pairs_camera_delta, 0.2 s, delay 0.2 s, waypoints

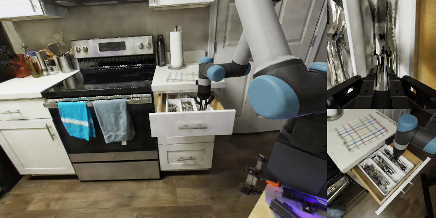R 249 -11 1020, 6 89 46, 99 -1 -10, 13. Camera 355, -6 -89 -46

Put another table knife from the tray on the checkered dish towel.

position x=-2 y=-31 z=-27 rotation rx=+0.2 ry=+0.2 rz=-0.4 grip=-13
